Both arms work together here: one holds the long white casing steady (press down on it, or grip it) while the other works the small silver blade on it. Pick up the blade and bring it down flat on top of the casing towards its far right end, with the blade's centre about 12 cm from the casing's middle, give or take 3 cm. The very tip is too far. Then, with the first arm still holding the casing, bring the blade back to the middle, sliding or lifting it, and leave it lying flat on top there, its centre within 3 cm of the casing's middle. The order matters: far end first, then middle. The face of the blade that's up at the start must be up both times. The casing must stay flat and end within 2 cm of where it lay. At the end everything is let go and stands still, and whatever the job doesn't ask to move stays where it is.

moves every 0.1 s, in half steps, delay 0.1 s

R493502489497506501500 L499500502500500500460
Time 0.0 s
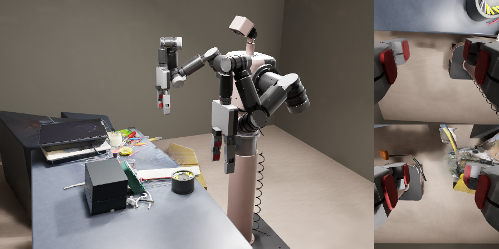C520 R464674798499600502467498594103e480621826 L536668594499600497465502594103e566616584

R481502476495512507500 L496500505499502502460
R465504451491526512500e497490509 L492498510501504503460e516484478
R450508427486538514500e496492505 L489498513501504503460e520476473
R435508410484556522500 L487498512499504504489
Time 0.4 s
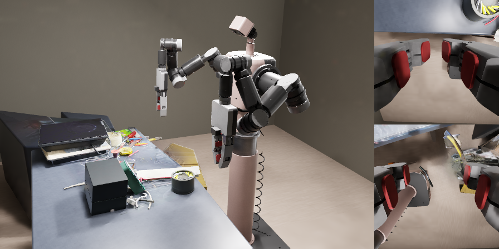C520 R459676790494600497482502598106e480621825 L535668596498600498466501594025e567614583

R427508395482570527500 L484498520500506506489
R436506396475576527500 L480498525500508506500e505488493
R444500403471580528500 L479498529500510506500e505486493
R453496406463582527500 L476498530499512508500
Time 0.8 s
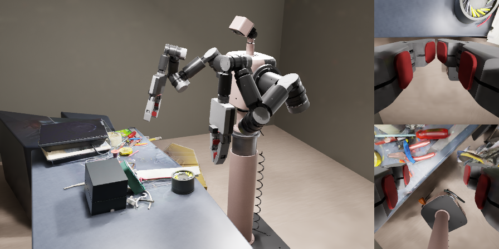C520 R445678770472596493537518591106e481626815 L531668600494600498471500596013e567612582

R461494414457582525500 L472500537501514509500
R469492421446580519500 L469500540501514509500
R470490423438578518500 L468500542501514509500
R478492426429574515500e569584455 L467502543501514509500
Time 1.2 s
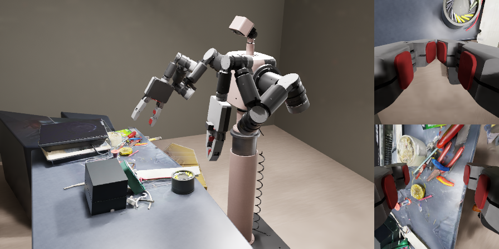C520 R435677752448584486576553539106e488638803 L525667607487599499479498598013e565612584

R482490427423570513500e589594460 L467504543500514511500
R487492429415564505500 L467506543500516511500
R489492430411556504500 L468506542501516509500
R493492431410544501500e635588515 L468508542501514509500
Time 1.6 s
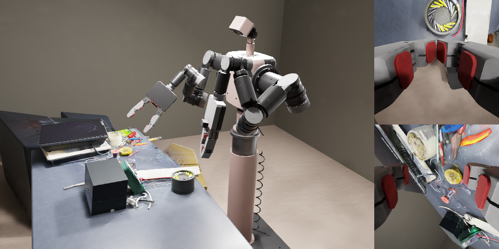C520 R430674734429563470569555452106e510658799 L517668617479598501492497600013e562615588

R499490434406534500500e660582528 L468510542501514509500
R505498444412522491500 L469512540501514509500
R511500447417508489500 L469514540501514509500
R513496454418498481500 L468518542500514511500
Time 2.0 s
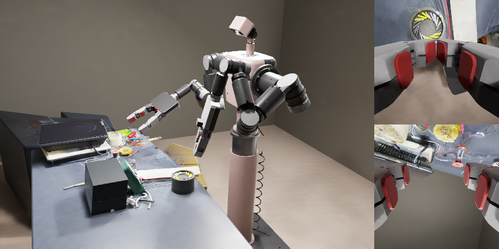C520 R430671719424540450559511420106e533670806 L510670624473596504501496600013e560618591

R519498460421488471500 L469518540500514511500
R520500467420488456500e535500551 L472522537501516509500
R519498471415488446500e512498549 L470526536501514509500
R517496476419490437500 L472528537501514509500
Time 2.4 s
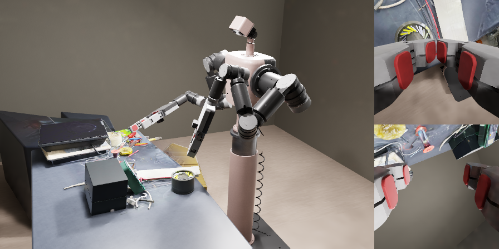C520 R435670708437519425557446438106e545672820 L503675631466594507511497599013e560624593

R518506481426490429500 L473530535501514509500
R519504482430490424500 L474534531501514509500
R519510483434490419500 L477534528501514509500
R519512483438492414500e454486539 L480532520502512507500
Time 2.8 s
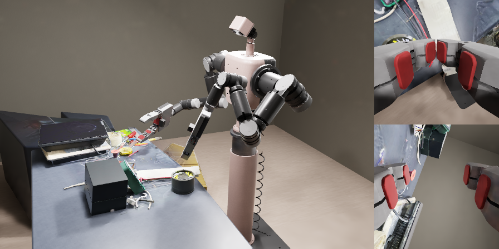C520 R441673702451504413504400493106e537670832 L496682639460591512523498597013e563632594

R521522482443492411500e436476543 L482534519500512506500
R521522482447494406500 L485532518500510506500e517540512
R526532482453492406500 L488530515502510505500e519540513
R526536480458494410500e399450527 L489526513502508505500
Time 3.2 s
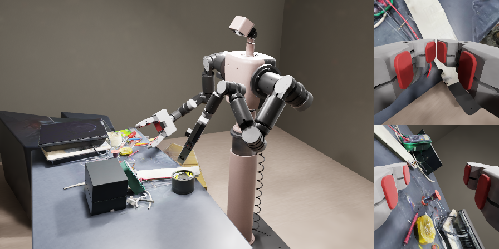C520 R446679699457500410444422527106e526666839 L492688642457589515531499595013e566638595

R526540482464494417500e426464505 L491524512501506504500
R523534483472494430500 L493520508501506504500
R521532484479496441500 L495518507501506504500
R513522488484498456500e504506489 L495514507e510522512
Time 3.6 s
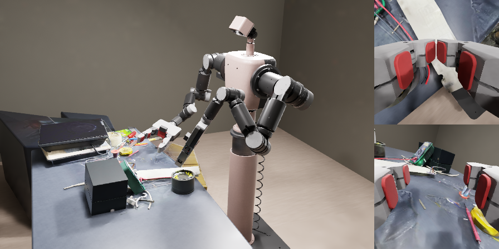C520 R451691695461504408409483538106e512660841 L490693643454587517535500594013e570643596

R510514491487500466500e512512490 L497510508501504503500e507520515
R505504493489500477500 L497504508
R504498495494500487500 L499504504
R501496498e515508499 L501502504
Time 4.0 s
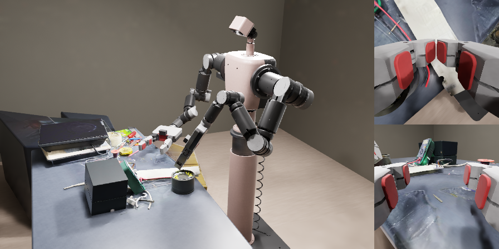C520 R453695694462506408407503538106e512661839 L489695644454587518537500593013e572646597

R499488497e513508498 L501498504
R498488499 L501498504
R498488499
R498490499
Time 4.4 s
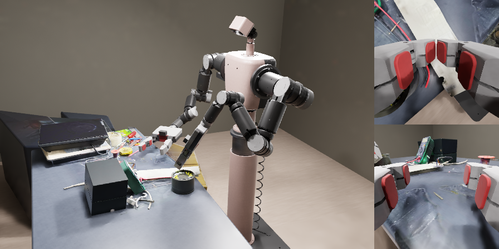C520 R453696694462507408408505538106e514661839 L489695644454587518537500593013e572646597

R499490497
R498492499
R498494499
hold
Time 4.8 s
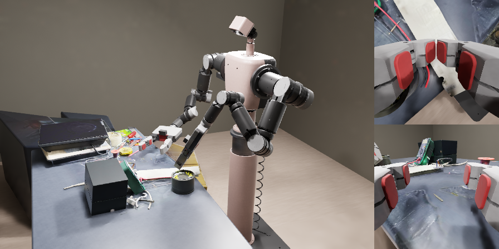C520 R453695694462506408408505538106e514661839 L489695644453587518537500593013e572646597

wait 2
R500502500 L500502500
R498504499 L500504500
R498504499 L500506500
R498504499 L500504500
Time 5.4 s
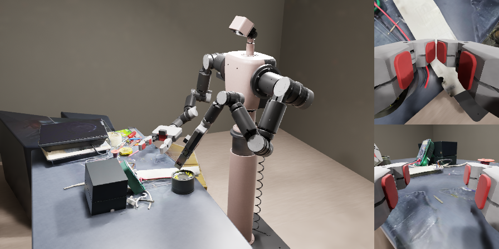C520 R453694694462506408408504538106e513661839 L489695644453587518537500593013e572646597

L500504500
R498504499e511508493 L500504500e501512515
R498504499e511508493 L500506500e500514517
R498506499 L499506504
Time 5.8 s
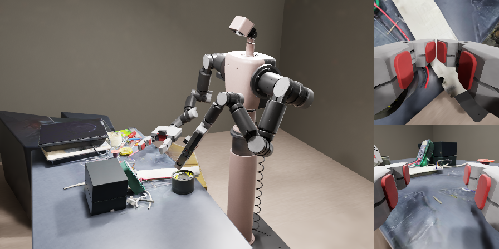C520 R452695694462505408408504538106e514662838 L489696645453586519537500593013e573648598

R498504499 L500504500
L500504500
R499502497 L500506500
R499504497 L499504502
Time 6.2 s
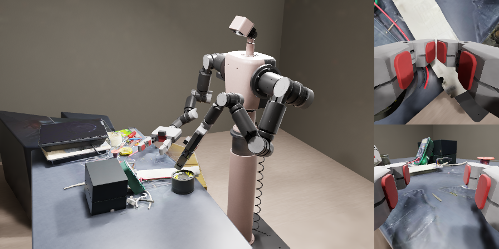C520 R452696694462506408408504538106e514662838 L489697644453587518537500593013e573649599

R498504499 L499504502e499510515
R498504499 L500504500e500512517
R498504499 L501504503
L499506502
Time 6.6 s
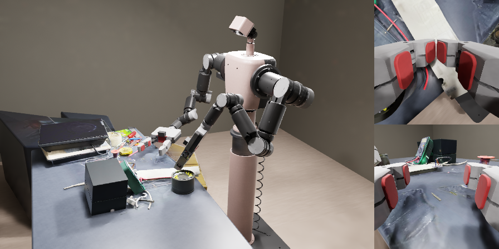C520 R451697694462506408408504538106e513662837 L489698645453586519537500593013e573650601

R498504499 L499506502
R499504497 L500506500
R499504497 L500504500
L500504500
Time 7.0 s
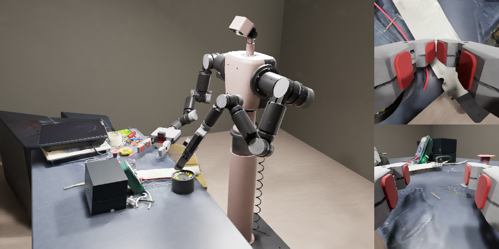C520 R451698693462506408408504538106e513662836 L489699645453587518537500593013e574651602

R498502499 L500504500
R498504499 L500506500e502510513
R498504499 L500506500e501510515
R498504499 L501506503
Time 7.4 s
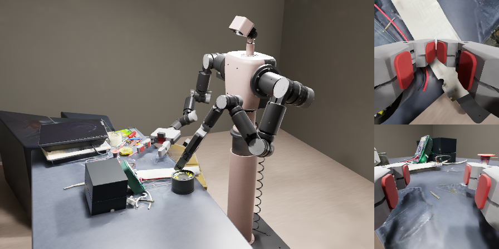C520 R451698693462506408408504538106e512662836 L489700645453586519537500593013e574652603

L500504500
R498504499 L500504500
R498504499
R499504497 L500502500
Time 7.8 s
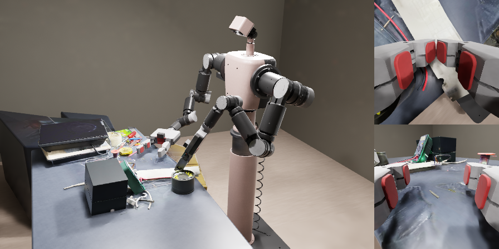C520 R450699693462506408408504538106e511661835 L489701645453587518537500593013e575653603

R499504497497500501500 L500504500
hold
Re509506499 L500504500e500506513
Re510506502 L500504500e502508513
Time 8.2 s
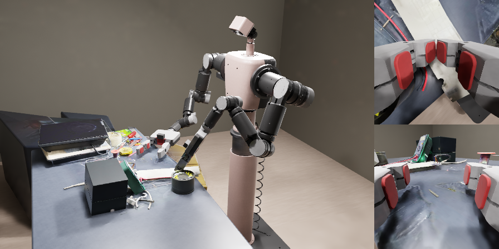C520 R450699693462504408408504538106e511661834 L489701645453586519537500593013e575653604

L499504502
L500506500
L500506500
L500500500
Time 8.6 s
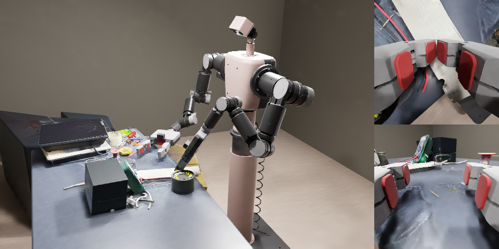C520 R450699693462504408408504538106e512662834 L489702645453586518537500593013e576654605

L500500500
hold
L500500500
L503498499
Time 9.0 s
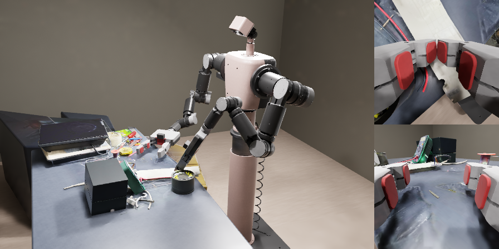C520 R450699693462504408408504538106e512662834 L489702645453586518537500593013e576654605

L503496499
hold
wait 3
R501508503500500500460 L500502500
R502514505500500500460 L500504500
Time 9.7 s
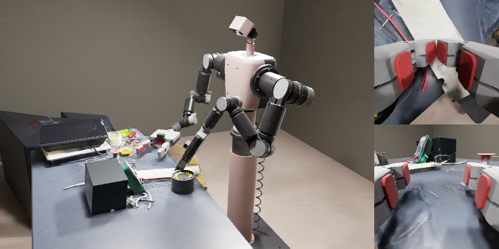C520 R450700693462504408408504538085e512662834 L489702645453586519537500593013e576654605

R504518508502500501472
R504518508503500499471
R502516505
R502518501500500500507
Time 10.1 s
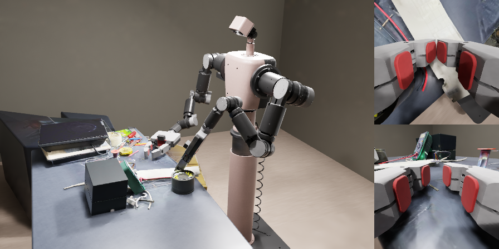C520 R450703694462505408408504538034e512662833 L489702645453586519537500593013e576654605

R501514498
R500510500
R500506500
R500508500 Le500506513
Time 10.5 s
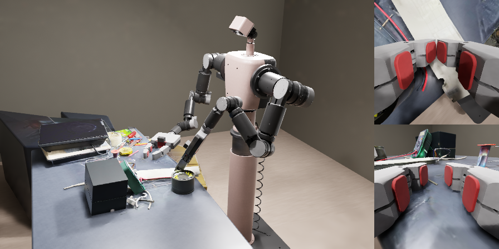C520 R450705694462504408408504538037e512662832 L489702645453586519537500593013e576655605

R500504500 Le500506513
hold
hold
hold
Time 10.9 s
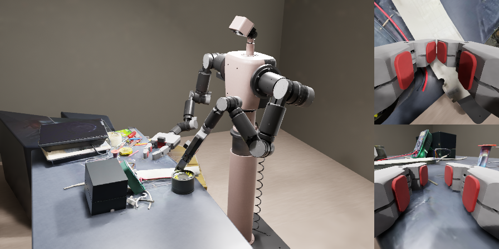C520 R450705694462504408408503538037e511662831 L489702645453586519537500593013e576655606

hold
R505502504
R508502507500498500500
R507502505
R504502506
R503502503
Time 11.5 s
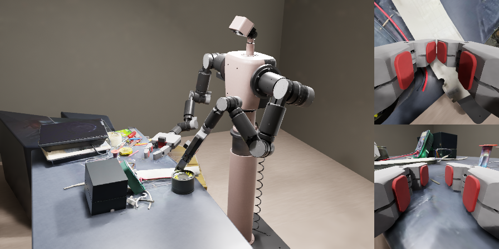C520 R452705695463504407407503537037e511662832 L489702645453586519537500593013e576655606

hold
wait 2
R500502500502500501494
R500502500501502503494
R502502501501502503494
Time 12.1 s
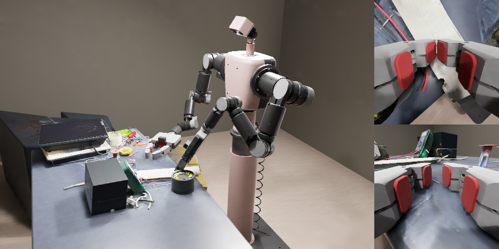C520 R452705695462504407407503538027e512662832 L489702645453586519537500593013e576655606

R502502501502500501492
R500500500500500500495
R499502502500500500490
hold
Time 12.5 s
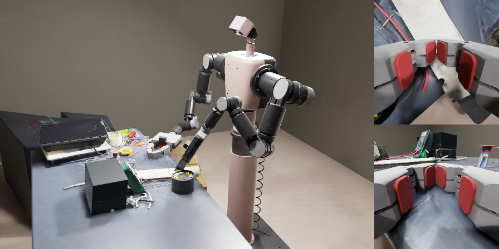C520 R452705695462504408408503538010e513663833 L489702645453586519537500593013e576655606

hold
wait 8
R500498500
R500492500501498503500
R500488500501498503519
